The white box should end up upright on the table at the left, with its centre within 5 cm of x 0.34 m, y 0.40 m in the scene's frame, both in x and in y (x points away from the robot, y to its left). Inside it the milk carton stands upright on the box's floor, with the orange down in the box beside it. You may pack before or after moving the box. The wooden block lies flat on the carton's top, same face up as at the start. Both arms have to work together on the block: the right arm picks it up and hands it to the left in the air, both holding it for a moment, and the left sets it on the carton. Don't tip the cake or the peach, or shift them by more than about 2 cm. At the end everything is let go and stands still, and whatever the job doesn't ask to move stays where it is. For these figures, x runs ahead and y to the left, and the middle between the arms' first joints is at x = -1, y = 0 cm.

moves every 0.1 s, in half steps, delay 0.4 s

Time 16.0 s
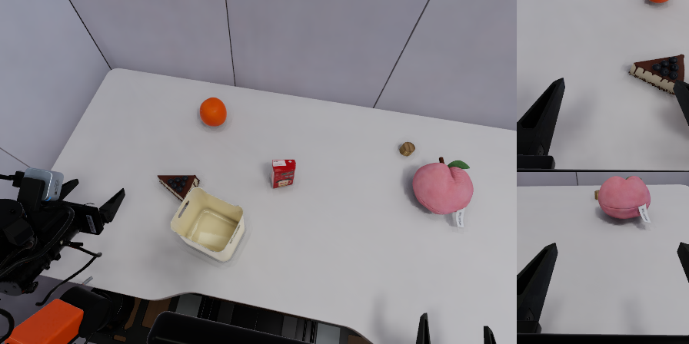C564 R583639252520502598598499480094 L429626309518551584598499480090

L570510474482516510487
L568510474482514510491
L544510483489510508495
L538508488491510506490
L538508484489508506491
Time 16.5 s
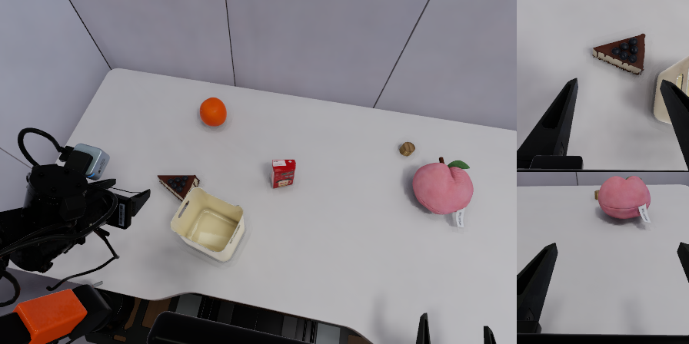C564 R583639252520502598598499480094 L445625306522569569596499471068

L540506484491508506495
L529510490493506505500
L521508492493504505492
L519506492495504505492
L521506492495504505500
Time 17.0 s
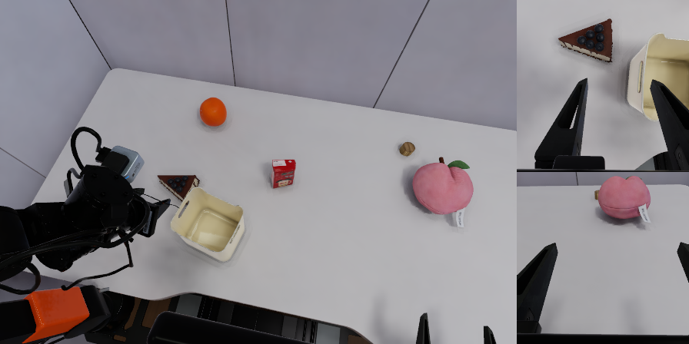C564 R583639252520502598598499480094 L456626302525576560593499463053

L517508493495504505500
L515508493495504505500
L515506493494504503500
L517506493494504503500
L511506496
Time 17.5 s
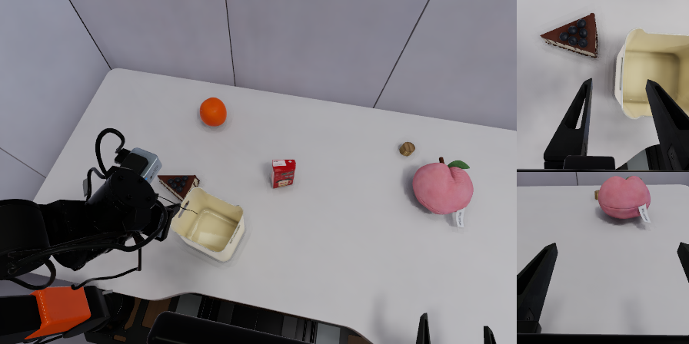C564 R583639252520502598598499480094 L461627300525579556592499461045

L506506497
L502506498
L502506498
L502506500
L502506500
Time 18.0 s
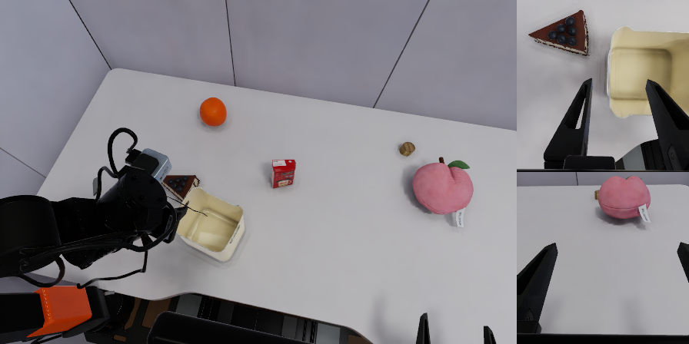C564 R583639252520502598598499480094 L464627299526581553591498459045

L500504500
hold
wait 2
L501518506
L502536512500502500500
L499550515
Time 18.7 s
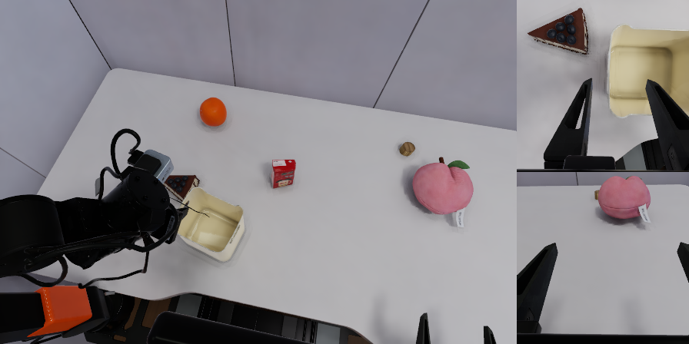C564 R583639252520502598598499480094 L464628299525581552591499459045

L497550517500502502500
L496548513500500502494
L498546509500500500494
L499546506500500500488
L499544504500498500488
L498530502498500500492
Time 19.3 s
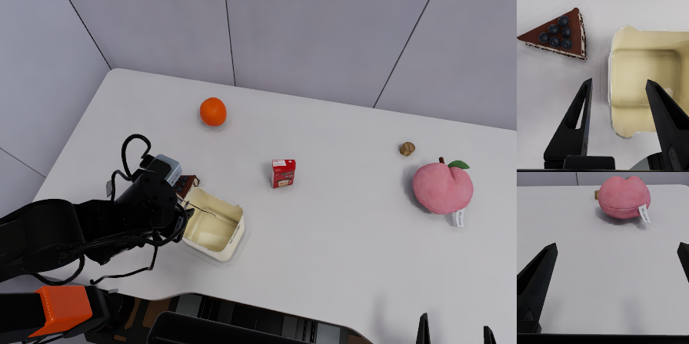C564 R583639252520502598598499480094 L465637302526581552590499457044

L498514502498500500488
L499502504500498500488
L498500502502498500488
L498500502500500500490
L500498502500500500491
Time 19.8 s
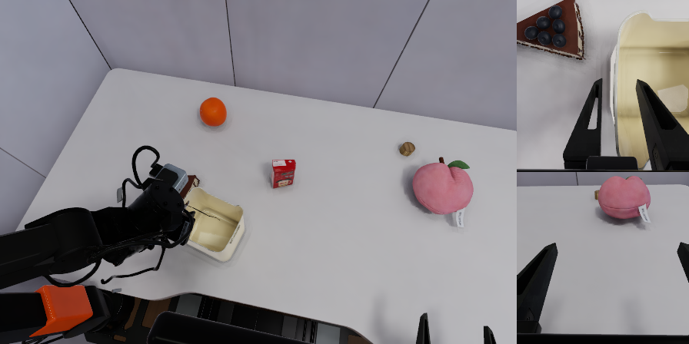C564 R583639252520502598598499480094 L465645302526582552590499457026

L500498502500500500494
L500500500500500500495
hold
hold
hold
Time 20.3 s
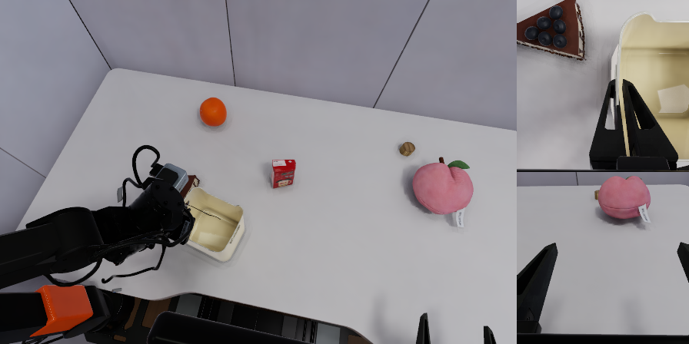C564 R583639252520502598598499480094 L465646303526582552590499457006

L500486500500500500504
L500470500
L502458502
L505454503
L502470502
L502486502
L500496502
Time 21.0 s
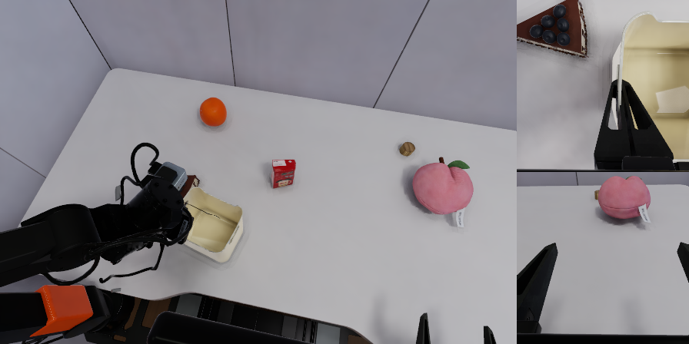C564 R583639252520502598598499480094 L465643302524583551590500457002

hold
hold
hold
hold
L487498494502510500490
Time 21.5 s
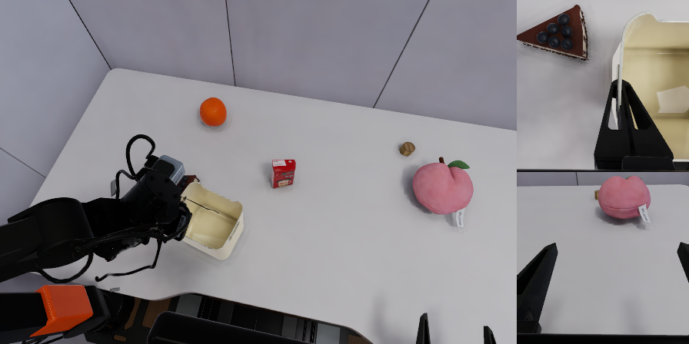C564 R583639252520502598598499480094 L465639303525582551590500457002

L471498487502520500498
L451496479500526498498
L440496475499530496498
L432498477502532498498
L427500480502532498498
L426500498500526498498
L426500517498522498498
L432502536498516500498
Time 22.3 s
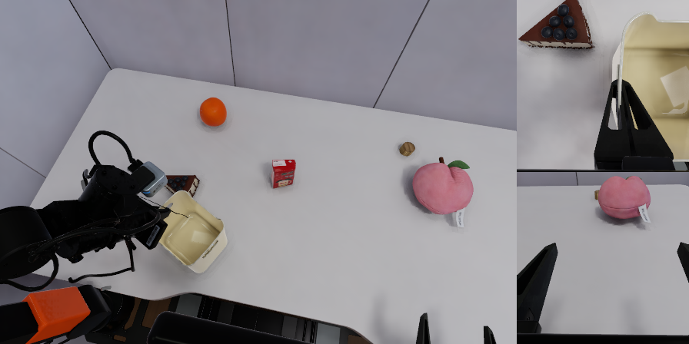C564 R583639252520502598598499480094 L457638299537582544577500436002

L438504549496510501498
L447504553496508499498
L452504554493506497498
L456504558496506499498
L459504561496506499498
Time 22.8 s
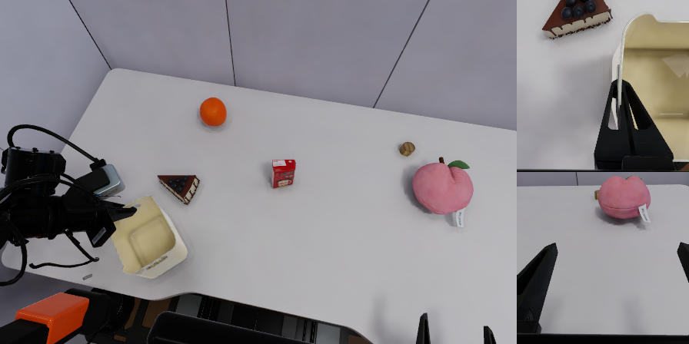C564 R583639252520502598598499480094 L440638301548581534555502416002

L465502562498508498498
L465502562498506498498
L467502561498506498498
L467502561498506498498
L468504563498506498498
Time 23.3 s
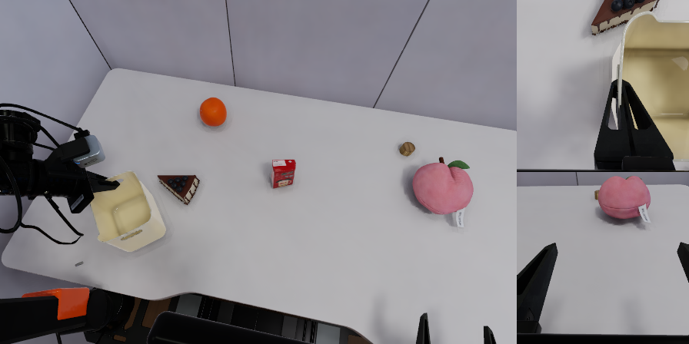C564 R583639252520502598598499480094 L430638315550582528547502412002

L468502563498506498498
L468502563498506498498
L469502561498506498498
L481502538
L484506534
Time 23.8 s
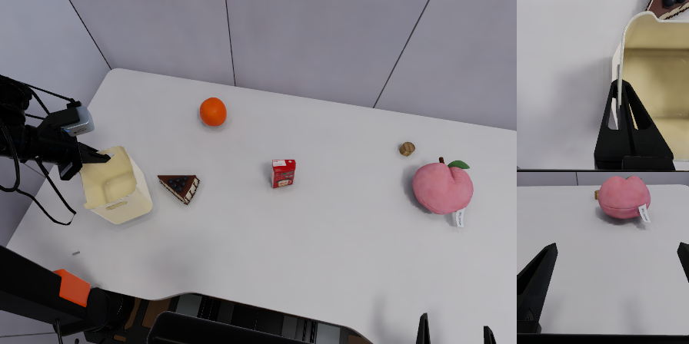C564 R583639252520502598598499480094 L421639330552582525541501409002

L486506531500504498498
L485504536
L488508523
L494512513
L498516509
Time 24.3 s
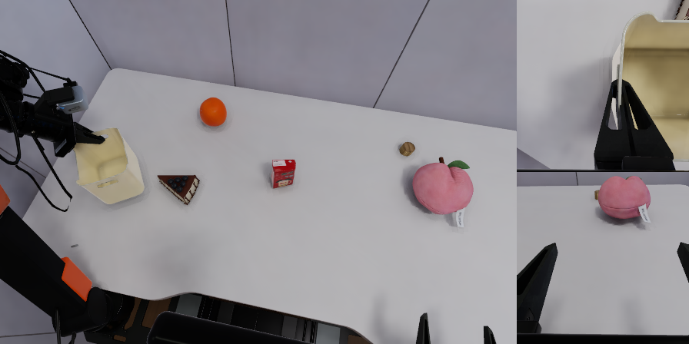C564 R583639252520502598598499480094 L415640342553582522537501407002

L500514508498502500498
L499514506
L500516508
L499516506
L499516506
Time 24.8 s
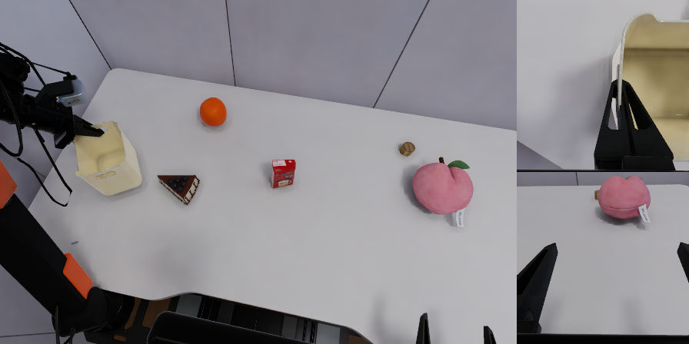C564 R583639252520502598598499480094 L413642347554582522536501407002

L501510504
L502506500500502498526
L502502500500502498526
L502502498498500498518
L502504498
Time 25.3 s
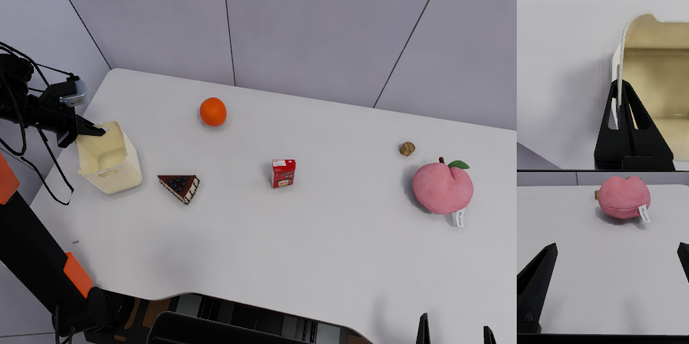C564 R583639252520502598598499480094 L412644349553582522536501407002

L502504498
hold
hold
hold
hold
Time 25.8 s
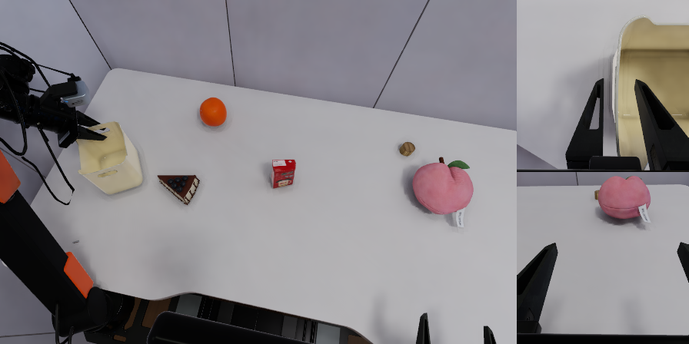C564 R583639252520502598598499480094 L412645349554582521535501406026

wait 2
L496470499511500502500
L494440499521500502500
L495412497527500503500
L501396494531500504500
L529426490521502502500
L553458488508504500500
L571484486498506500500
L573494488496508501500
L575498487496508501500
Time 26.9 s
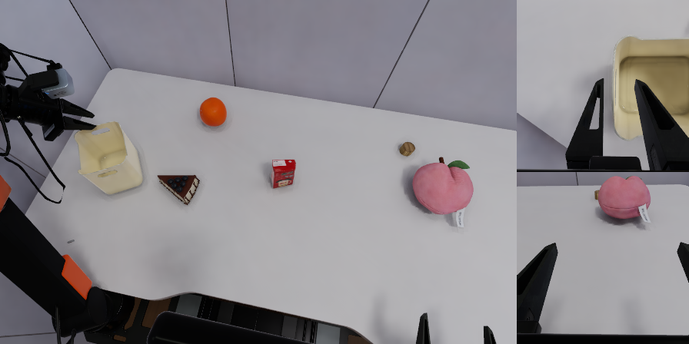C564 R583639252520502598598499480094 L413631348553578533535515408026

L575496487496506501500
L575494485496506501500
L573496486496508501500
L573498486496508501500
L575498485496508501500
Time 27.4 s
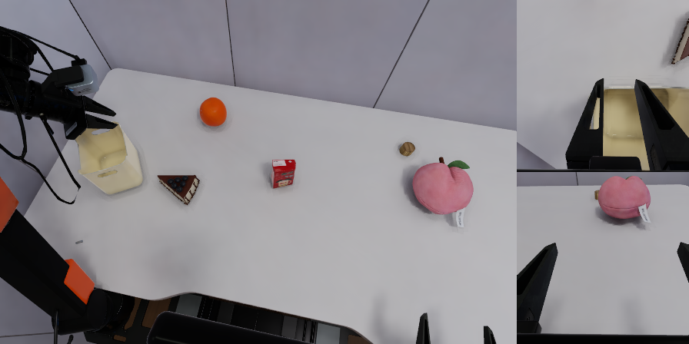C564 R583639252520502598598499480094 L429627345555578529532512406026

L575498485496508501500
L575498487496506501500
L573498488498506500500
L575498487498508500500
L575500487498506500500
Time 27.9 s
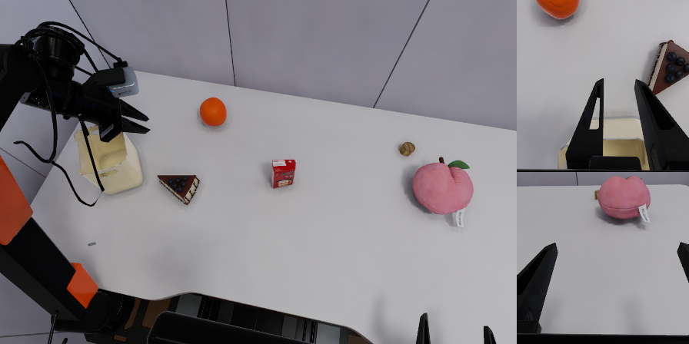C564 R583639252520502598598499480094 L446627342556580522528507404026

L575502489498506498500
L573506488498506498506
L573506490498506500506
L575506487500508500508
L575506489502506500505
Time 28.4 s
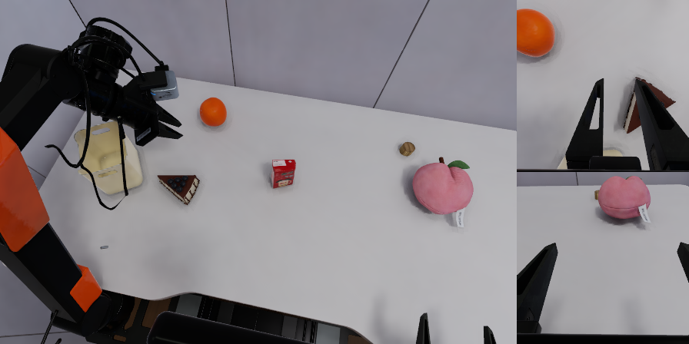C564 R583639252520502598598499480094 L464627338557581516524502403026

L575508487502506500507
L575508487500506500505
L575510489500506500508
L573510490502506500506
L575512487502506498508
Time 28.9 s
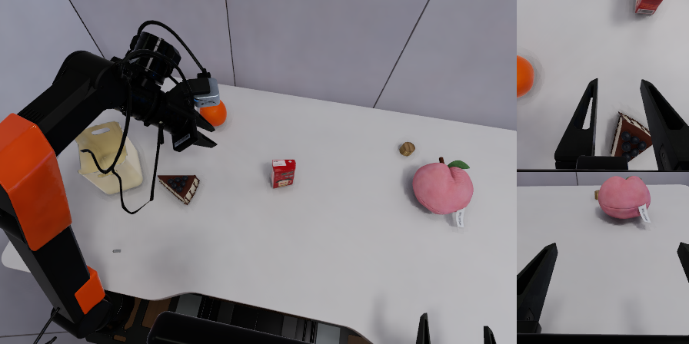C564 R583639252520502598598499480094 L481629335558581512521500402037

L573510488502506498505
L547506493
L540504494502502500506
L542504496502502500506
L544504493
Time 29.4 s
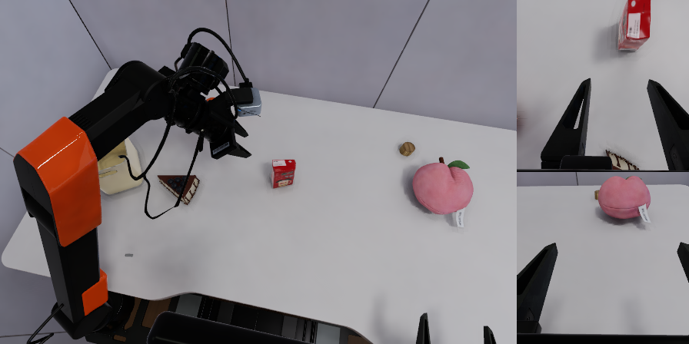C564 R583639252520502598598499480094 L498632332558581509517499401049

L531506494
L524504495
L522500496
L521502494
L519502494
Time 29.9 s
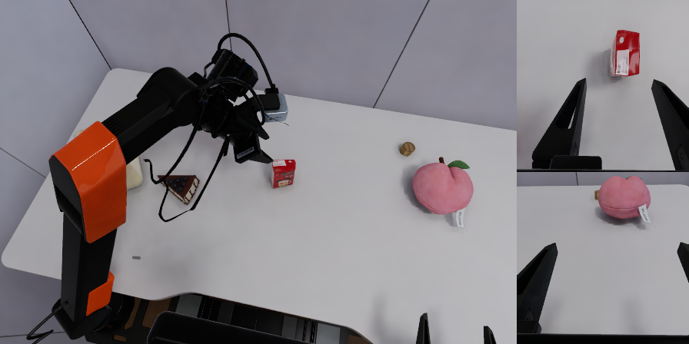C564 R583639252520502598598499480094 L508634331559580508515500401055

L518502497502502500500
L518502497
L518502497
L514500497
L508500498
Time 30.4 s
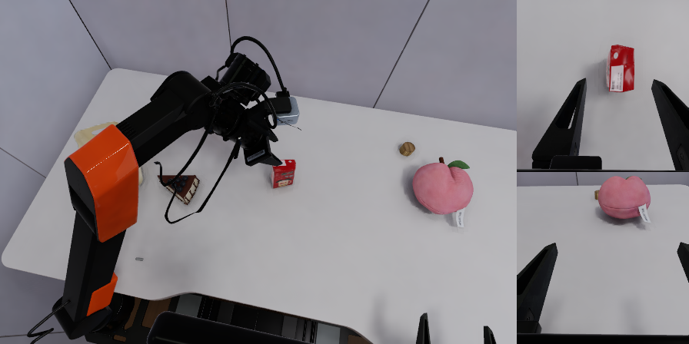C564 R583639252520502598598499480094 L513634330559580508515500401055

hold
hold
hold
L506514499500496500500
L512530498500490500500
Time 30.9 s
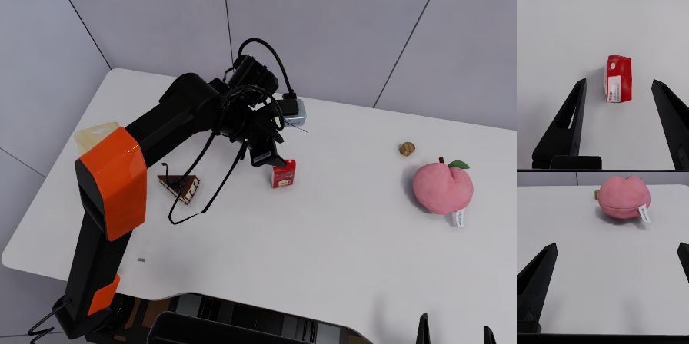C564 R583639252520502598598499480094 L515635330559580508514500401055

L511540496500488500500
L511538494500490500500
L505520495
L504516497
L504516499
L504516499
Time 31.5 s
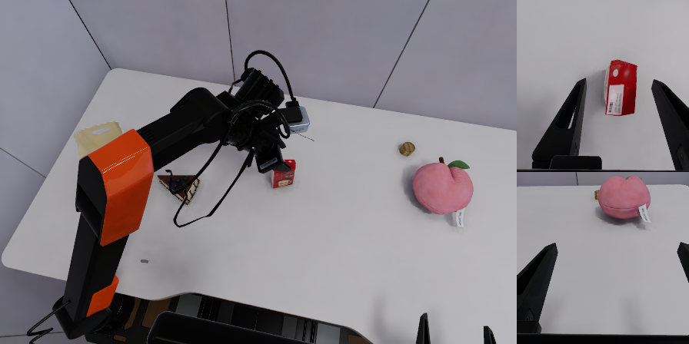C564 R583639252520502598598499480094 L518642330558581512521500402055

L502514500
L502512500
L502512500
L502512500
L502510500
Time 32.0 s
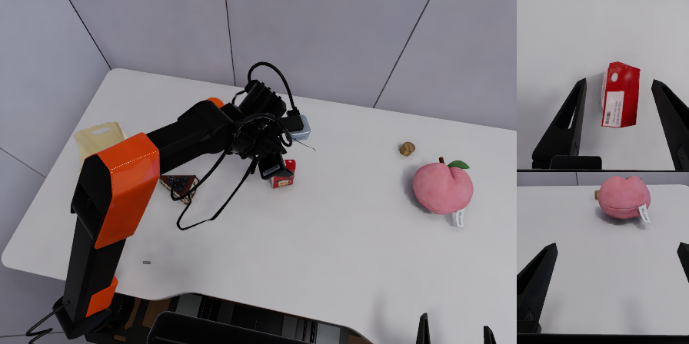C564 R583639252520502598598499480094 L519647330558581513522500402055

L502504500500500500460
L502500500500500500460
L502498500500500500460
L500496500502500500471
L500496500502500500472
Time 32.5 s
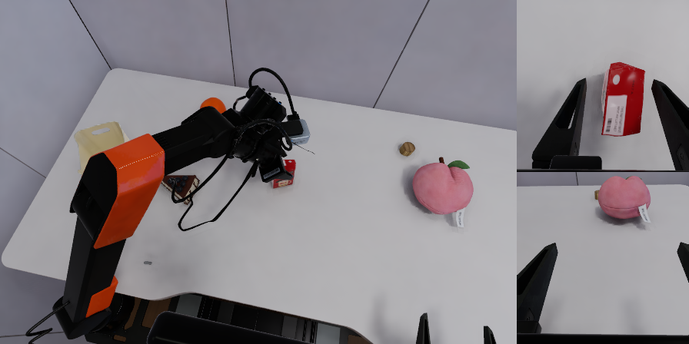C564 R583639252520502598598499480094 L519650330558581513522500402048

L500496500500500500472
hold
hold
hold
hold
L500472500
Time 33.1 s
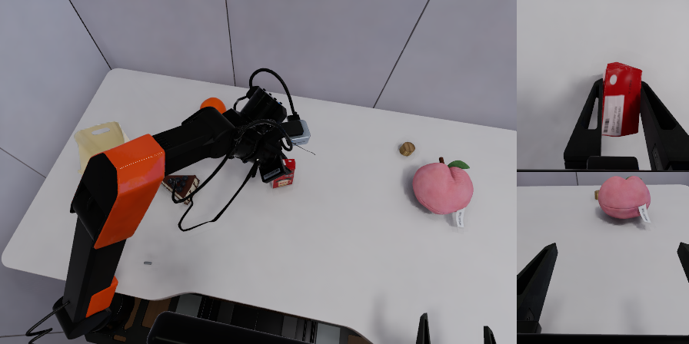C564 R583639252520502598598499480094 L519650330558581513522500402028

L500442500
L491418504
L481410508505498495490
L461434508507498496490
L443454511508498498490
L430468508506496501490
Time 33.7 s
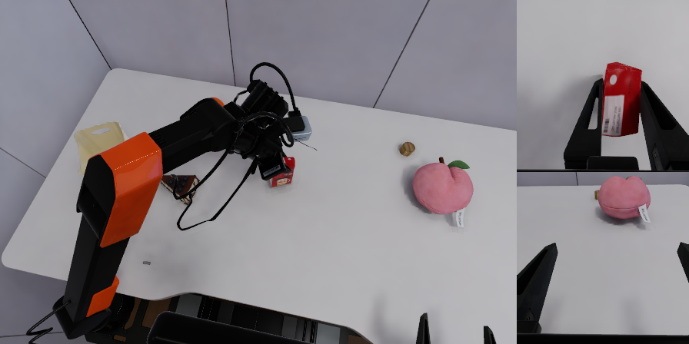C564 R583639252520502598598499480094 L518645329556582511522498402028

L430474508504496501490
L430474506506498501490
L430476508506498501490
L430474506506496499490
L430476508506496499490
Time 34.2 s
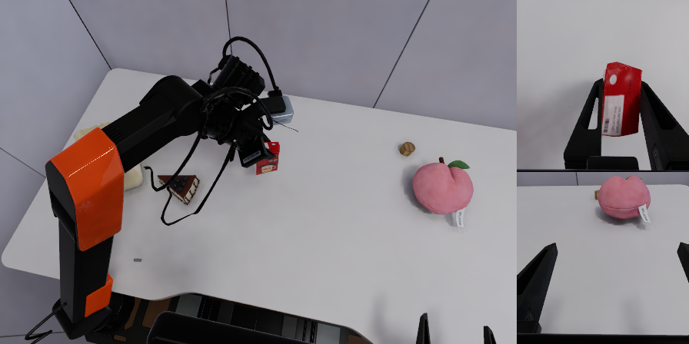C564 R583639252520502598598499480094 L507633331556581516524503403028

L430476508506498499490
L430476508506496499490
L428478506506496501490
L427476504506496501490
L429476504506496501490
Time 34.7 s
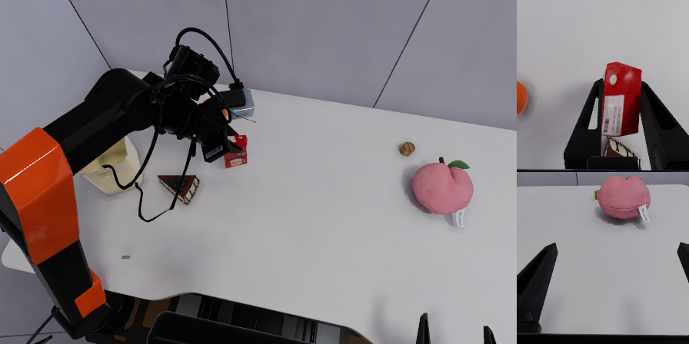C564 R583639252520502598598499480094 L491628332555581520525507403028

L430476506506496501490
L430478506
L430478506504496499490
L430476508506496501490
L430474506508496500490
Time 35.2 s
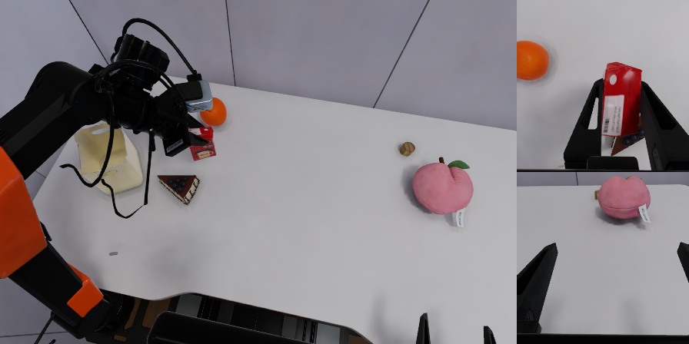C564 R583639252520502598598499480094 L474624334553581525527512404028

L430476506508496498490
L428478506506496499490
L428480506506496501490
L428482508506496501490
L430486506506496501490
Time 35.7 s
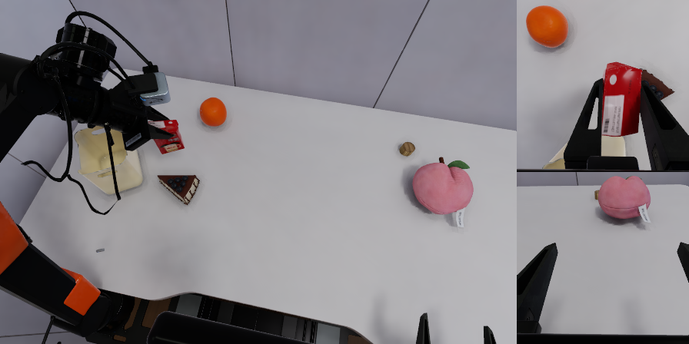C564 R583639252520502598598499480094 L457620335552581529528516405028

L428488508506494501490
L428492508506494501490
L428494508506496499490
L456496505
L460498504
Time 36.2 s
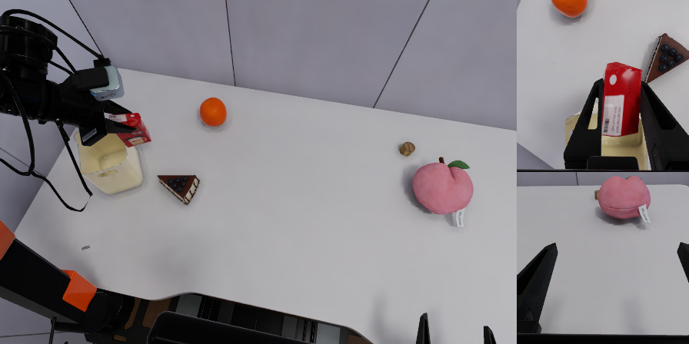C564 R583639252520502598598499480094 L440616336550580534529521407028

L462500503502500502490
L456500505
L470498504502496500490
L476498503
L478498502504500499490
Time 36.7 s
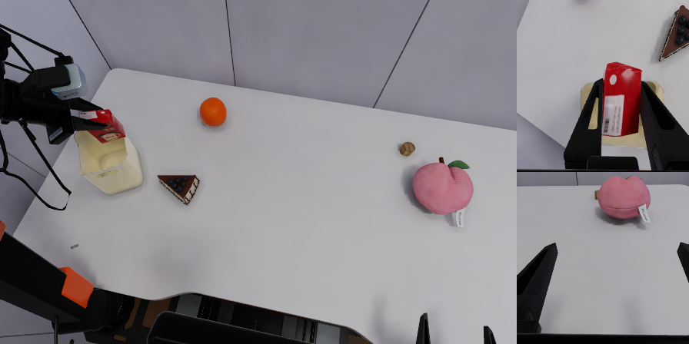C564 R583639252520502598598499480094 L428615337549578537530525408028

L480498502
L482498502
L484498503
L484498503
L484498503502498500490
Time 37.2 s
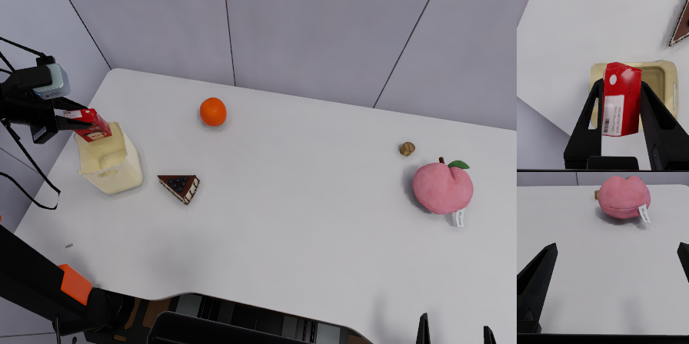C564 R583639252520502598598499480094 L421615338548578539532526409028

L488498500
L494498499
hold
hold
hold
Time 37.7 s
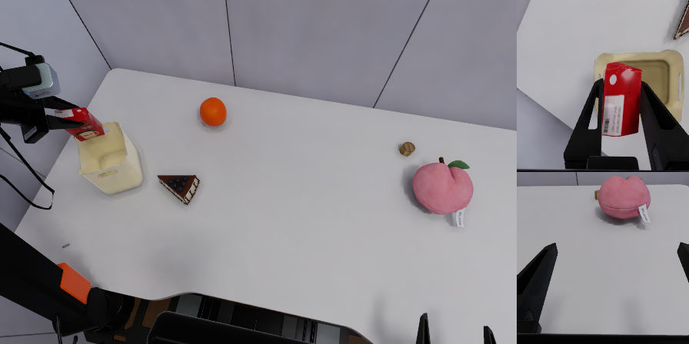C564 R583639252520502598598499480094 L417615338548578540533527409028

L503518504498500498490
L505540507493500497490
L509552506489500496490
L509552504489500496490
L509552504491502496490
L509554506491502496490
L507558507493500497490
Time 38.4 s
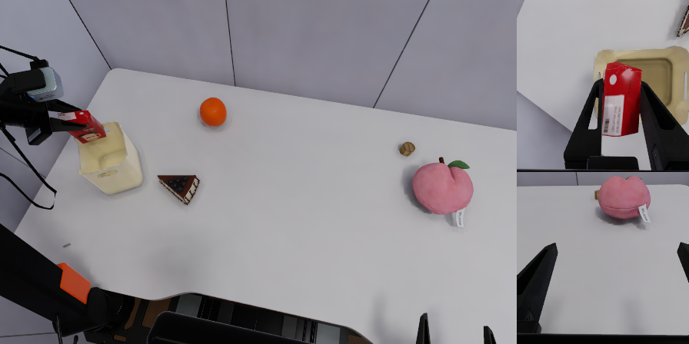C564 R583639252520502598598499480094 L417620339549579538533524409028

L504564507
L501562506
L501554504
L500542502
L500524500
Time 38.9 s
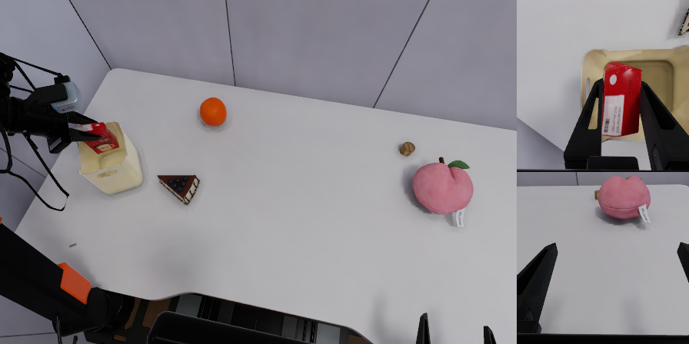C564 R583639252520502598598499480094 L418632341550579534533519408028

L500520500
L501520504
L500522502
L502514500
L502512500
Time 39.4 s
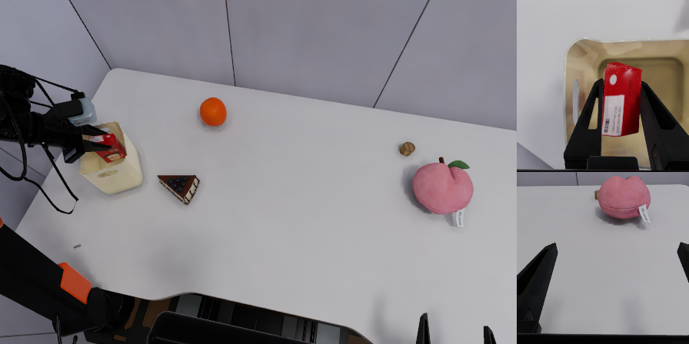C564 R583639252520502598598499480094 L418643342551580533534517407028

L500514502
L500516502
L500516502
L500512502
L502506500500500500514
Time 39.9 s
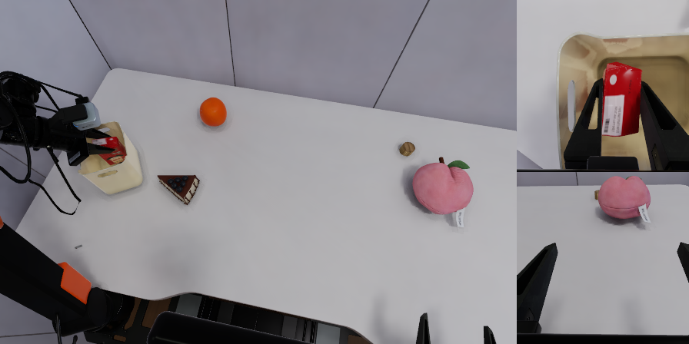C564 R583639252520502598598499480094 L418646342551580533534517407028

L502502500500500500506
hold
hold
hold
hold
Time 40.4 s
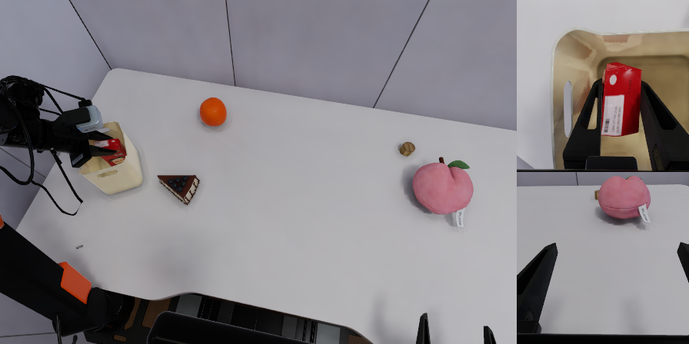C564 R583639252520502598598499480094 L418649343551580533534517407033

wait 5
L500470498
L502440498
L502408502
L504392501
L525418515500490500512
L546452528498480498512
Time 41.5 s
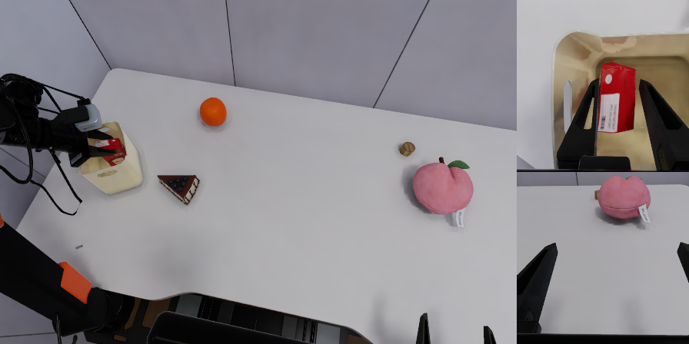C564 R583639252520502598598499480094 L418646342551580532534516407034

L563484532496478499520
L566496536498476498514
L568502536498476498520
L567504532496476499514
L568504534496478499520
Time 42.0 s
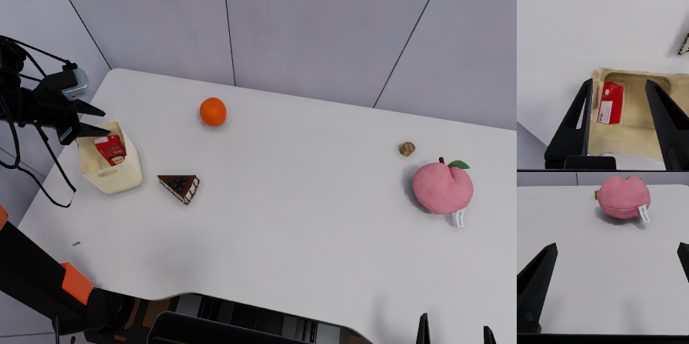C564 R583639252520502598598499480094 L423628345548580536544514411048

L568508536497478496514
L566514536497478496516
L566518534496480499510
L566520534494480499505
L566522536495480497500
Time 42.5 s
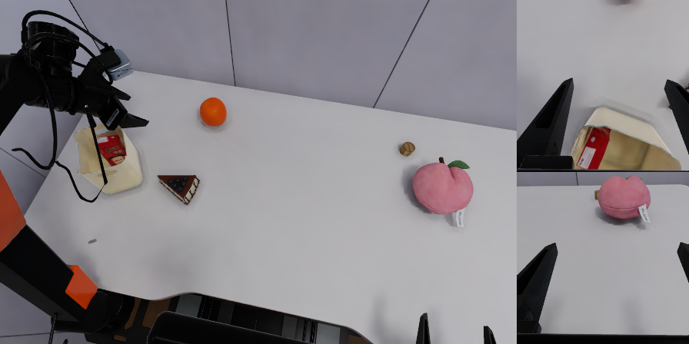C564 R583639252520502598598499480094 L438628354540581544565509425080

L566526536496480499500
L564530534496482499500
L543520520498492498500
L534518518498492498500
L532516520498488498500
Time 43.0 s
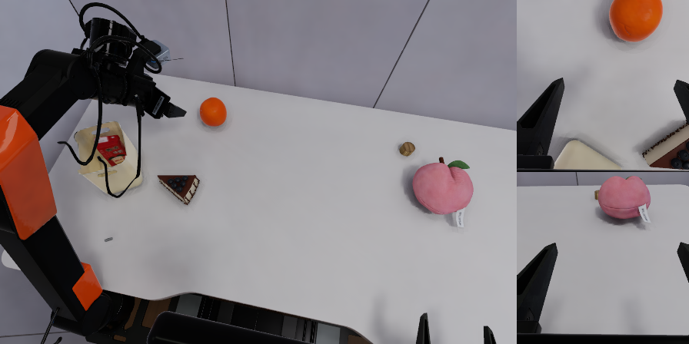C564 R583639252520502598598499480094 L452632362533582547579504438092

L536514519500490500500
L529516511
L522514508498496500500
L518510511498492498500
L518510509498494500500
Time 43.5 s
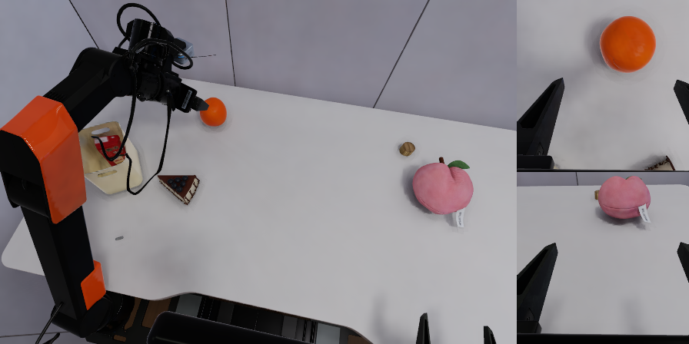C564 R583639252520502598598499480094 L463637369528582550587501450092

L516512507498496500500
L513510506
L513508506498496500500
L513508506
L513508504498498500500
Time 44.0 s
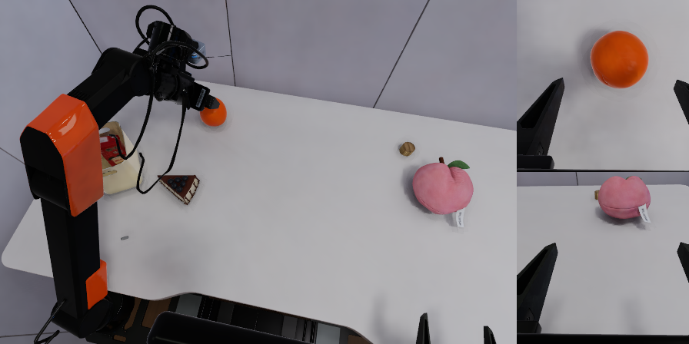C564 R583639252520502598598499480094 L468640371525583550589500455092

L506506501
L502504500
hold
hold
L503520504
